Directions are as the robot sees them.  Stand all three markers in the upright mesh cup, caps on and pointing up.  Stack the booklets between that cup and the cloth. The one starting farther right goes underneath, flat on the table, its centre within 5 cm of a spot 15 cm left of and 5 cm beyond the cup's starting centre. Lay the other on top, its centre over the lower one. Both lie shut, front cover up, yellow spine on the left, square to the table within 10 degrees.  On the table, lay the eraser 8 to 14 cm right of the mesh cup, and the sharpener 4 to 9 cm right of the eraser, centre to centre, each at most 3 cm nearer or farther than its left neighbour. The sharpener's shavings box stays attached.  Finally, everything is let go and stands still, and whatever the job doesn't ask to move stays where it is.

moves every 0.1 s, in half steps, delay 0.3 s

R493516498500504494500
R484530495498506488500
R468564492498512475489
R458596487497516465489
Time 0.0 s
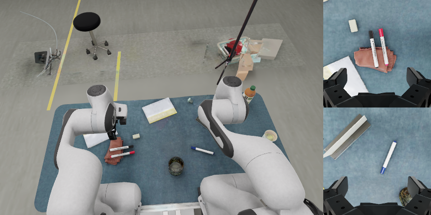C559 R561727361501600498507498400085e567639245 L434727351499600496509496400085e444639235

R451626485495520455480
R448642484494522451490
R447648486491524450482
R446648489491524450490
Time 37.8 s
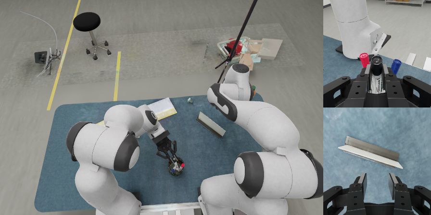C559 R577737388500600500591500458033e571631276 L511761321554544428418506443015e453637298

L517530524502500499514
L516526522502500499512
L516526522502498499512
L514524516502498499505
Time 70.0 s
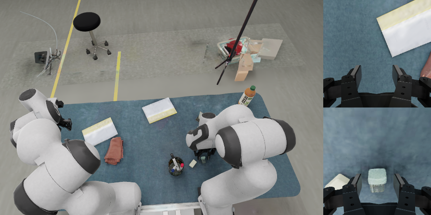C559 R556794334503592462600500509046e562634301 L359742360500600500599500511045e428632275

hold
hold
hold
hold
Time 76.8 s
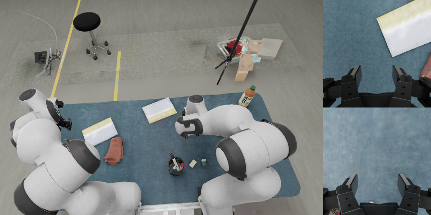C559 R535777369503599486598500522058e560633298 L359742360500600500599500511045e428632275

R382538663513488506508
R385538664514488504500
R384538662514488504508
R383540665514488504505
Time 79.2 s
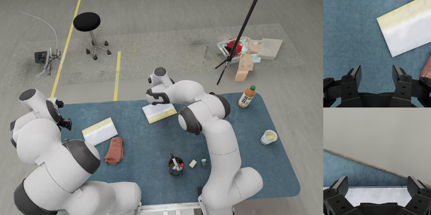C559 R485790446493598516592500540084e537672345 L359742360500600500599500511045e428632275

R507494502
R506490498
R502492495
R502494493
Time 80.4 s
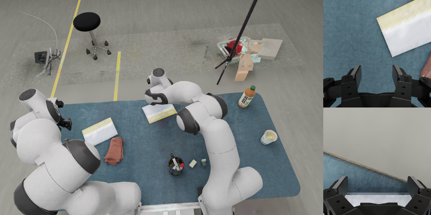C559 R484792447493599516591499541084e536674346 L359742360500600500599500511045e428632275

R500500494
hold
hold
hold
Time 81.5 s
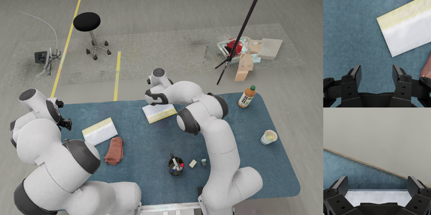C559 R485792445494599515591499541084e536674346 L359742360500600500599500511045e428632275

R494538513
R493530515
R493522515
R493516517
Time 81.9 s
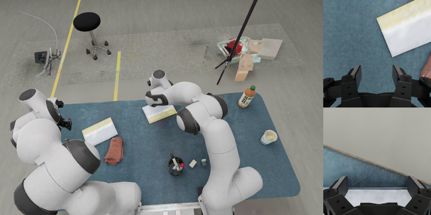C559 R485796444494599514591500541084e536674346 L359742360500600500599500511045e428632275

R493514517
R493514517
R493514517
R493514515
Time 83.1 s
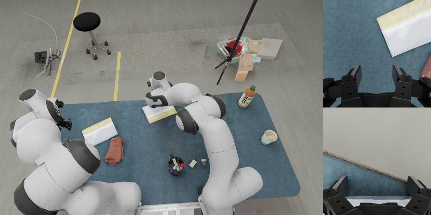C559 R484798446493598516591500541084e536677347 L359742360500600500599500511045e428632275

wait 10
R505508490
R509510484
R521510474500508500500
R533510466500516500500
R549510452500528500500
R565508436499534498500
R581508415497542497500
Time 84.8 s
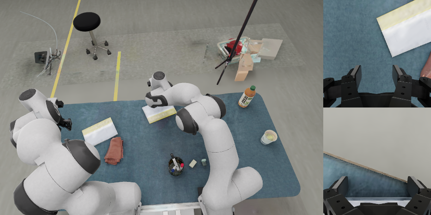C559 R484799446493598516592500540084e536677347 L359742360500600500599500511045e428632275

R594506398494548496500
R599508382492550496500
R597512370492552496500
R588514362492552496500
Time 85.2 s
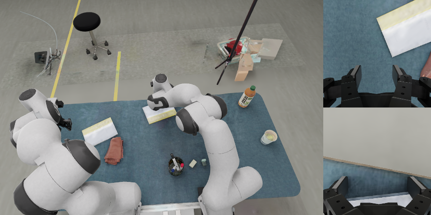C559 R489799443495598520598501520084e535673345 L359742360500600500599500511045e428632275

R579508355492554496500
R577514362493552498500e491432437
R577512362493548498500e491432436
R566508372492530496500e495436442
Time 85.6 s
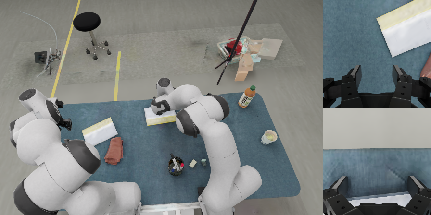C559 R495798437498598520600501504084e535668341 L359742360500600500599500511045e428632275

R565510374492530496500e498440446
R568510352490536497500
R562512348490540497500
R554512342491548499500e487440431
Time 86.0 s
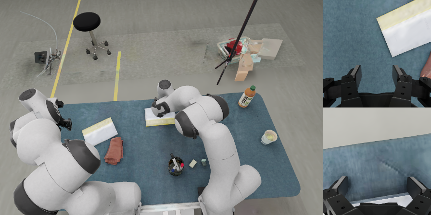C559 R500799432501598521599502488084e534665338 L359742360500600500599500511045e428632275

R551512347491546499500e487442432
R543506361489530498500
R536508363489528499500
R532514358489538499500e493456441
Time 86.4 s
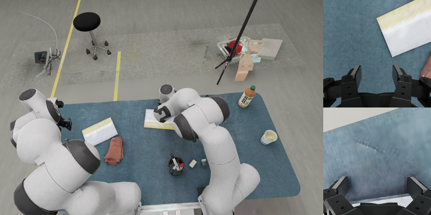C559 R504799422505598521595502469084e532661333 L359742360500600500599500511045e428632275

R532514358489534499500
R524512348489536499500
R521516334489546499500e484456429
R520516335489544499500e484458429
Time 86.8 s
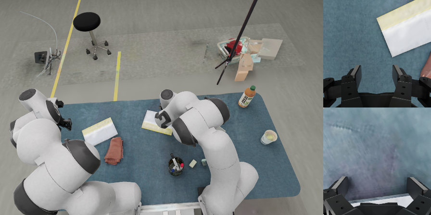C559 R506799415507598520590502457084e530657328 L359742360500600500599500511045e428632275

R516520355489526499500
R516514342487536500500e490460434
R514514343489534499500e490460434
R514510349487528500500e495460436
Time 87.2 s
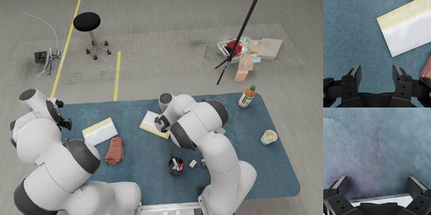C559 R507799410509598519584503446084e528655325 L359742360500600500599500511045e428632275

R513512347487526500500e495460436
R504506338487530500500
R508500356487528500500e505458435
R508498358487524500500e506456437
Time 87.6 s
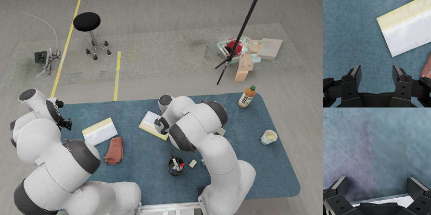C559 R507799405511598519579503438084e527654322 L359742360500600500599500511045e428632275

R499500350489526499500
R489504358490536501500
R483508351492550503500e494470434
R483512351492544503500
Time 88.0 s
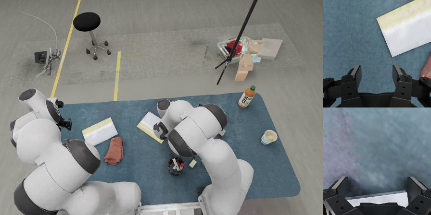C559 R507798395513598516572502430084e526652317 L359742360500600500599500511045e428632275

R472506336492552503500e494468426
R473510336492548503500e492470427
R474510357492530501500
R500500500500500500500
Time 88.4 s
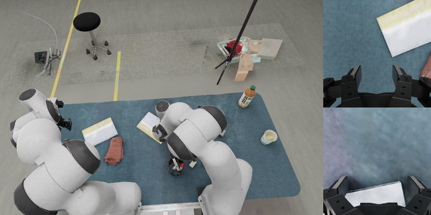C559 R506798391515598514560503420084e524651314 L359742360500600500599500511045e428632275

R500500500500500500500
R503500508
R504502507
R506502506
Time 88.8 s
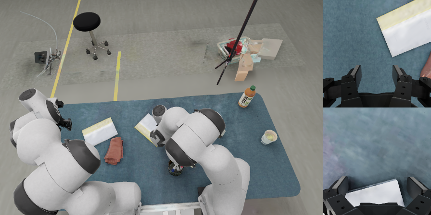C559 R503799386516598514555503416084e523650311 L359742360500600500599500511045e428632275

R506502506
R508496512498492501500
R512490517498488501500
R514490523496478501500
R517494524494472500500
R513496521494466500500
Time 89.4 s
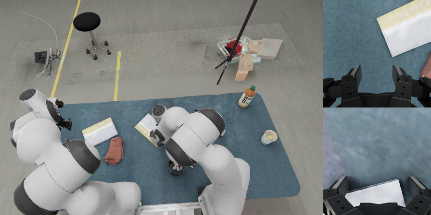C559 R503798387515598514556503417084e523650311 L359742360500600500599500511045e428632275

R508498518492464501500
R497498516494466502500
R487500517494468502500
R477500519496476501500
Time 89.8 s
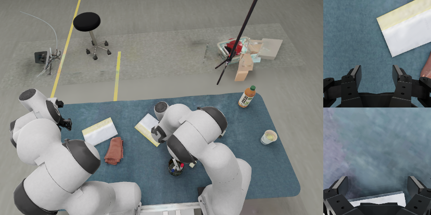C559 R505798391514598513566501425084e525650314 L359742360500600500599500511045e428632275

R468502517498484501500
R471506514497490499500
R474508511497492499500
R486510507497492499500
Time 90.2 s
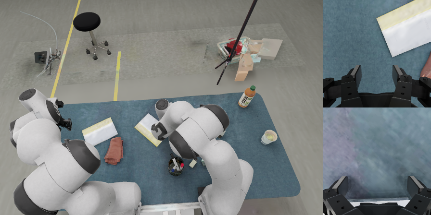C559 R503797394511599513573501432084e526651316 L359742360500600500599500511045e428632275

R495508504499494498500
R500506500
hold
hold
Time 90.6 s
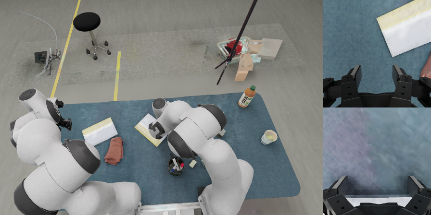C559 R499798396511598513574501433084e525652317 L359742360500600500599500511045e428632275

hold
hold
R498500494
R495500491497498499500
R494500487
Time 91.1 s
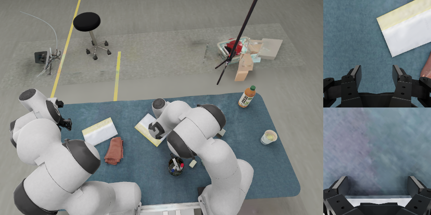C559 R499798396511598513575500433084e525653317 L359742360500600500599500511045e428632275

R494498483500504500500
R494498481500508500500
R492498477500510500500
R490498472500512500500
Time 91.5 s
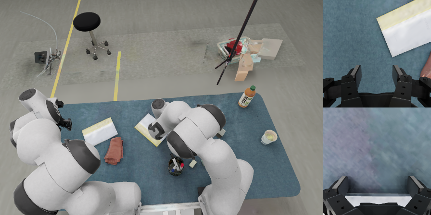C559 R499798395511599513575500434084e525653317 L359742360500600500599500511045e428632275

R491498467500514500500
R490498465499514498500
R489498462497516499500
R490498459498516501500
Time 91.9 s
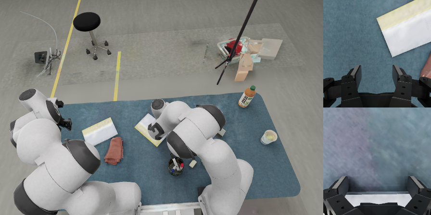C559 R498798394512598513573500432084e524653317 L359742360500600500599500511045e428632275

R490498459498516501500
R491498456498516501500
R490498453498516501500
R490498453498516501500
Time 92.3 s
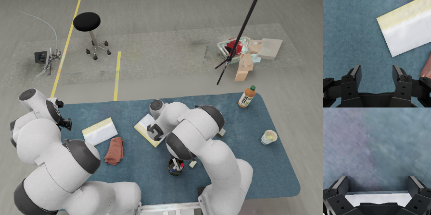C559 R497798393512598512570500429084e524653316 L359742360500600500599500511045e428632275

R490498451498516501500
R491498448498516501500
R491498450498516501500
R491498448498518501500
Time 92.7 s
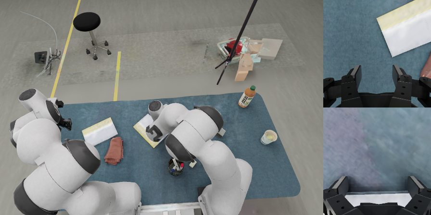C559 R496798391513598512566500425084e523652315 L359742360500600500599500511045e428632275

R490498446496518501500
R491498448497518503500
R490498446497516503500
R489498444497518503500
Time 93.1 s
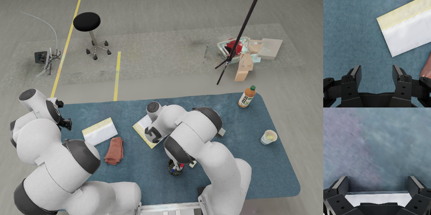C559 R494798389515598512563500422084e522652313 L359742360500600500599500511045e428632275

R489498444497518503500
R500500500500500500500
R500500500
hold
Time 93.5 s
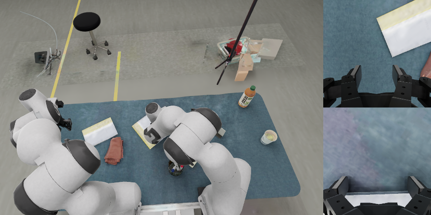C559 R493798388515598512560500420084e521652313 L359742360500600500599500511045e428632275

hold
R500496500
R500492500497500503500
R496492495497504503500
R494492487497508503500
R493492486499508503500
R491492480499512503500
R487492475499514503500
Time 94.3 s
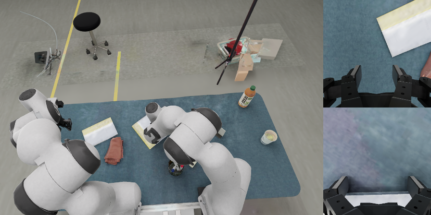C559 R493798388515598511560500420084e521652313 L359742360500600500599500511045e428632275

R487492473499514503500
R483492468499516503500
R481492464499518503500
R481492464499516503500
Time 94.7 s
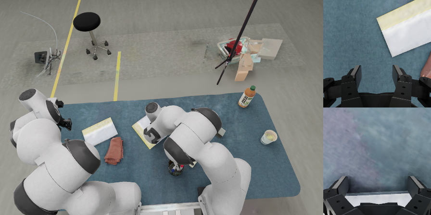C559 R493798388515598511558500419084e521652313 L359742360500600500599500511045e428632275

R500500500500500500500
hold
hold
hold
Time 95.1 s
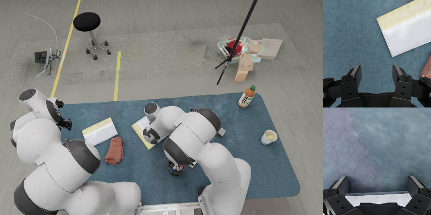C559 R493798387515598511556500417084e521652313 L359742360500600500599500511045e428632275

R500494500
R499488498497500503500
R499488498
R499488498
R501488496
R500488494
R499488492
R497488492
R497488492
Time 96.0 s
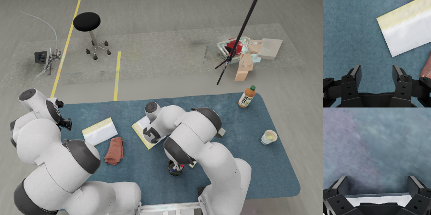C559 R493798388515598511557500418084e521652313 L359742360500600500599500511045e428632275

R498490494
R500492494
R501496496
R502500495
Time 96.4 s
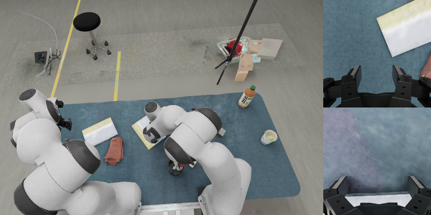C559 R492797388515598510557500418084e522652313 L359742360500600500599500511045e428632275

R502502495
R502504495
R502504495
R502502495
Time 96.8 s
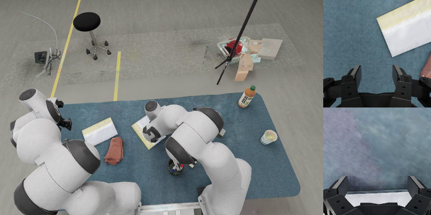C559 R492796388514599510557500418084e523651313 L359742360500600500599500511045e428632275

hold
hold
hold
hold
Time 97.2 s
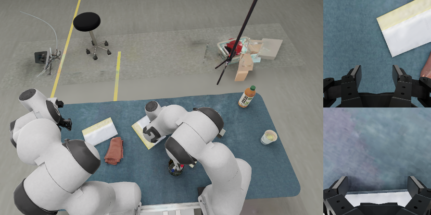C559 R493797387514599509556499417084e523651313 L359742360500600500599500511045e428632275

R494498496502504499500
R492500490502506499500
R492500488502508499500
R490500484502510499500
R490500482502514499500
R490500484502514499500
R490498484501514497500
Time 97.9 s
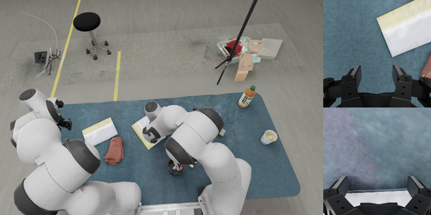C559 R492797386514599509555499417084e522651312 L359742360500600500599500511045e428632275

R492498484501514497500
R493498486501514497500
R494498483501514497500
R494498483501516497500
